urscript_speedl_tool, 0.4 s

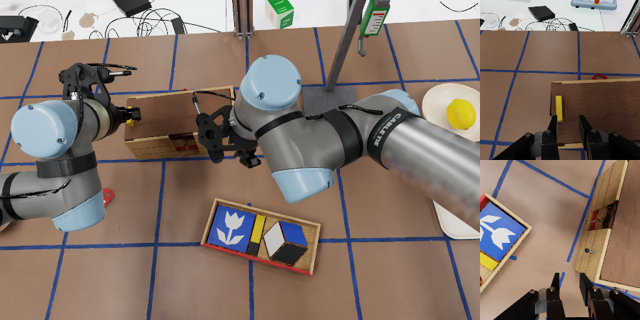R -38 629 319, -22 96 18, -36 -25 90, 29. L -303 601 401, -5 80 60, 100 1 7, 30. Camera 798, -4 91 42, 100 5 0

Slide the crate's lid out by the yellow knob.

speedl(in_tool([-0.004, 0.043, -0.006, 0.16, -0.11, 0.20]), a=5) # right
rq_move(174) # right
speedl(in_tool([0.010, -0.020, 0.047, 0.01, 0.06, -0.04]), a=5) # left
rq_move(168) # left
